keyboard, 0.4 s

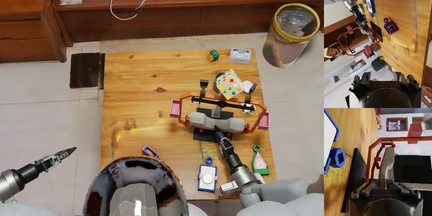R 204 1240 512, -37 11 92, -5 -99 10, 18. L -291 1074 372, 73 31 61, -52 83 21, 56. Camera 1318, 0 90 44, 100 0 0

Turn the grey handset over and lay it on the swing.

R> f6 s1 x18
